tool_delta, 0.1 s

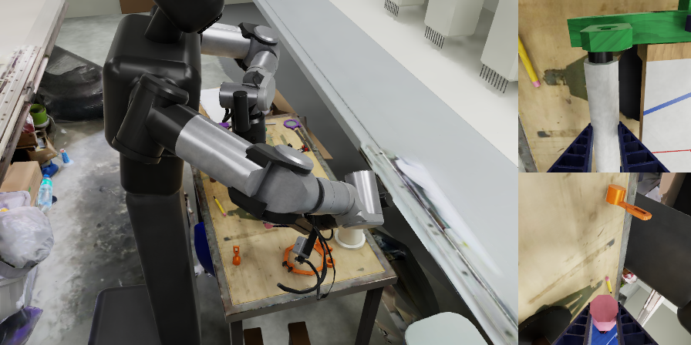R 22 818 832, -72 63 30, -69 -70 -20, 22. L -20 813 971, 4 100 -2, 96 -3 29, 23. Camera 905, 0 62 79, 100 0 0

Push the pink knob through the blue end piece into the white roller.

R494500501500500500478 L500500500500500500477
